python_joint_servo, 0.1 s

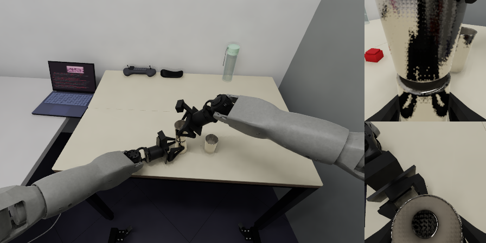R joints -66 -34 83 85 -48 -31 31, 642 64 146, 15 69 -71, 98 -20 1, 56. L joints 47 45 -85 -77 61 -22 22, 636 72 42, 47 -87 -15, -88 -47 1, 51. Torso joints -287. Camera 162 59 705, 68 0 -73, 0 -100 0
right.servo_j([-1.144, -0.587, 1.452, 1.480, -0.832, -0.545, 0.546])
right.gripper.move(0.056)
left.servo_j([0.826, 0.787, -1.477, -1.352, 1.059, -0.389, 0.390])
left.gripper.move(0.051)
torso.move(-0.287)

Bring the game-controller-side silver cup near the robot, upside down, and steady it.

right.servo_j([-1.141, -0.586, 1.452, 1.484, -0.835, -0.552, 0.541])
right.gripper.move(0.050)
left.gripper.move(0.041)
